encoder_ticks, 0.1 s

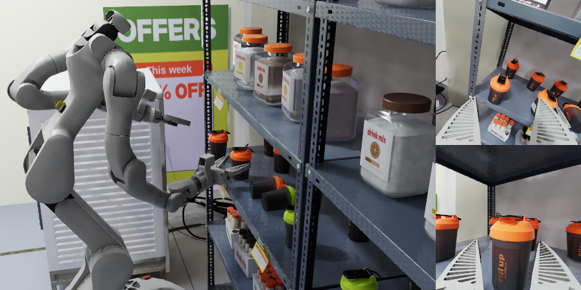R joints -61 -3 -31 -63 -5 43 -10, 507 71 78, 91 41 9, 41 -91 0, 114. L joints 127 -17 -9 -163 -16 23 -13, 329 264 207, 92 1 -40, 13 -95 29, 118. Camera -292 -1707 862, 35 87 -34, 93 -37 0
1353,2018,1698,1327,1986,2533,1933,114,3488,1858,1943,191,1862,2314,1903,118

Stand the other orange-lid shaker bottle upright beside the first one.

1184,1946,1730,986,2002,2299,1963,115,3488,1858,1943,191,1862,2314,1903,118
